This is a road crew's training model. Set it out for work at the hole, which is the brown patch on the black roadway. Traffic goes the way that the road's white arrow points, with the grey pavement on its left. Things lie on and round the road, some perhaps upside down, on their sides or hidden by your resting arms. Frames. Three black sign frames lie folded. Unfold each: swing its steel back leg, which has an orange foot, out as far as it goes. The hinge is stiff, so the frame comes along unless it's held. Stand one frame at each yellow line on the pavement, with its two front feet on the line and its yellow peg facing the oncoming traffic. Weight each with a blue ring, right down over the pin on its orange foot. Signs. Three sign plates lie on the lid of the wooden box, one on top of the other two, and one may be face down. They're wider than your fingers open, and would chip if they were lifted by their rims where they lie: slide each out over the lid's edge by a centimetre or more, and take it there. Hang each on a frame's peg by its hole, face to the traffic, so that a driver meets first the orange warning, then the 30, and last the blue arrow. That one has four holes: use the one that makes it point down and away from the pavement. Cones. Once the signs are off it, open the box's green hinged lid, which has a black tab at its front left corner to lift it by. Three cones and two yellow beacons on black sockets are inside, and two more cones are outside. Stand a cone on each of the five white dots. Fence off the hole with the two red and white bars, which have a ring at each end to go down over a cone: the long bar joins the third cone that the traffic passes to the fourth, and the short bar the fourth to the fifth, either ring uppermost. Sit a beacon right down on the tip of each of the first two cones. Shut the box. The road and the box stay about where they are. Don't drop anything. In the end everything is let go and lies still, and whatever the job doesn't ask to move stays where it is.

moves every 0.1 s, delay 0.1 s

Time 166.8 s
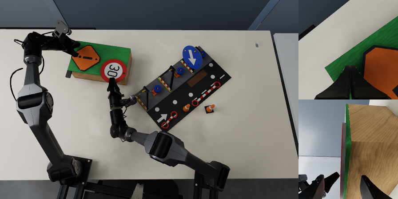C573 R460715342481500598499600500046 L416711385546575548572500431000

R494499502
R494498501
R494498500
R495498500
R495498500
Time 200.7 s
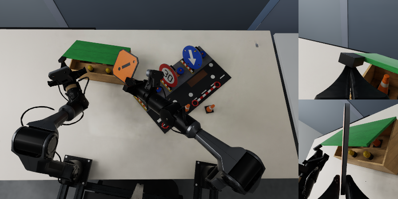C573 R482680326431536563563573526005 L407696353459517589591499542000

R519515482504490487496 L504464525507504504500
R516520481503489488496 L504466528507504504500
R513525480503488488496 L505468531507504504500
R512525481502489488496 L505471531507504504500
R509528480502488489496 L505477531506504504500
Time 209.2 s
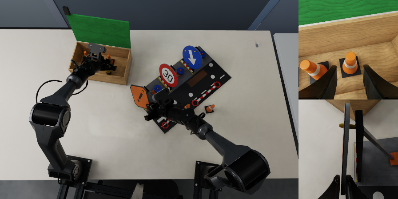C573 R501717311434566536571537560005 L448724372523572565595498469035

R503502504505501495496 L505499514503501501500
R503502504505501495496 L506499513503500500500
R504502504504501496496 L506499512503501501500
R504502503504501496496 L506499512503501500500
R504502503504501496496 L507498512504500500500
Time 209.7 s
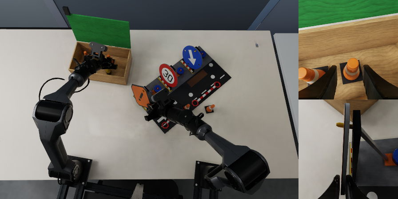C573 R502717312438568539573531562005 L449727376523573565595499469035

R503502502503500497496 L506496510504500500500
R502501501502500497496 L505495508503500500500
R502501500 L504494507503501501500
L504493507503500501500
L504493506503501501500
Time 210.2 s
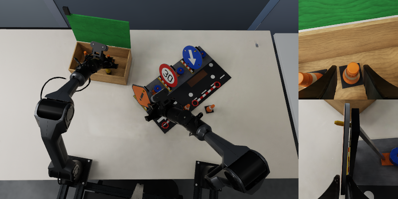C573 R503718312440569540573527562005 L449728377523572565595498469035

L504494506503501500500
L504495505
L502496503
L501498502
hold
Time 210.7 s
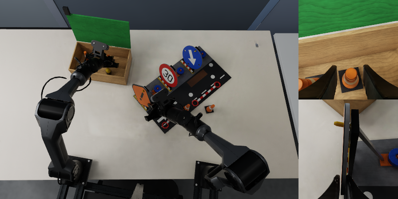C573 R503718313441569541574526563005 L450726378523571567595499468035

hold
hold
hold
hold
R500501500500500500535
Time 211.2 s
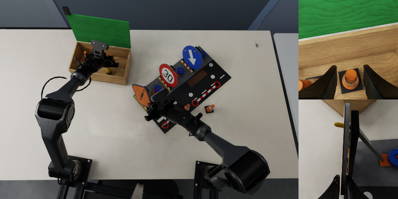C573 R503718313441569542574526562005 L450726378523571567595499468035

R500501500500500500535
R500501500500500500524
R500501499500500500505
hold
hold
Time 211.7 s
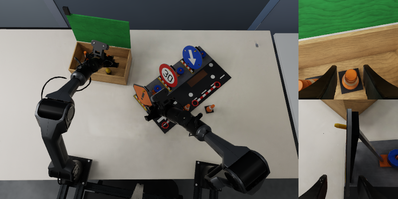C573 R503717313441569542574526563038 L450726378523571567595499468035

hold
R504497497
R508492495
R514488493
R518486491
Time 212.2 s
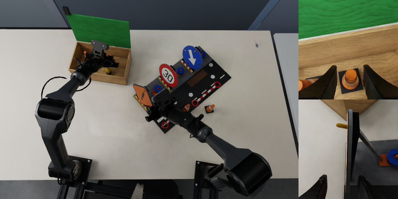C573 R504716312441568543574525563038 L450726378523571567595499468035

R529488493497499496500
R537490496496499493500
R534494498496499492500
R536497501497501491500
R539498503497502490500
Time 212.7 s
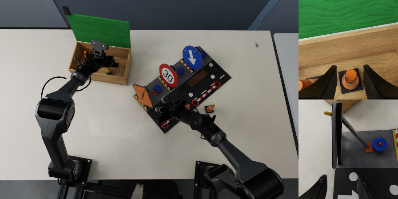C573 R515712309444572540574522563038 L450726378523571567595499468035

R544499504497503489500
R531499504498502492500
R532501503498504491500
R536504503497505490500
R543505504497507489500
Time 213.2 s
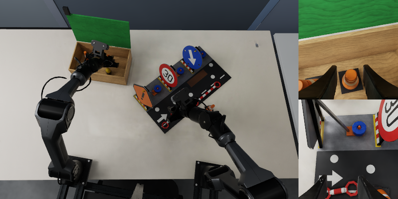C573 R530712309456581539578514561038 L450726378523571567595499468035

R532503504498505492500
R528505503498505493500
R526508502498505493500
R527509502497505493500
R525510500497504493500
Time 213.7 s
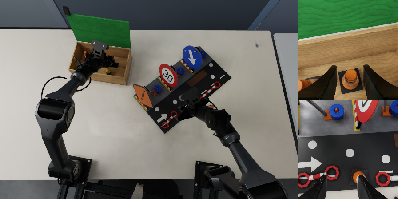C573 R542715310467586539583506556038 L450726378523571567595499468035

R520510498497504495500
R515511498497503496500
R513511498497503497500
R512511499497503497500
R511512500497503497500
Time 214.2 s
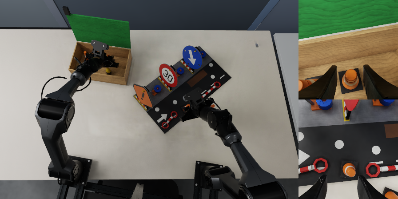C573 R548717310473588538584502554038 L450726378523571567595499468035

R511511501498503497500
R511511502499503498500
R509509502499503498500
R507507502
R505505501
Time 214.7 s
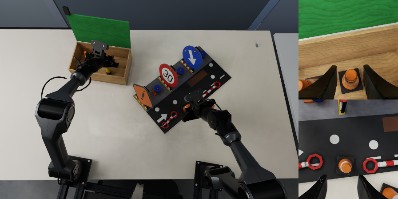C573 R550720310476590538585501552038 L450726378523571567595499468035

R504504501
R504504501
R504504501
R503503501
R502502501
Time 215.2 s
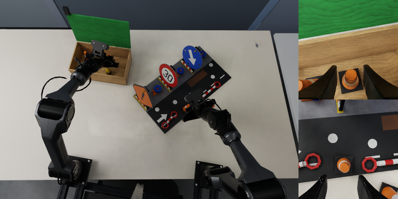C573 R551721310477590537586500552038 L450726378523571567595499468035

hold
hold
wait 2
R498507504
R496514506
R494516507
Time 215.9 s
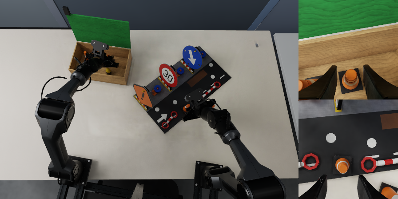C573 R551722310478590537586500551038 L450726378523571567595499468035

R495511504
R495509504
R495509503
R495509503
R495509502
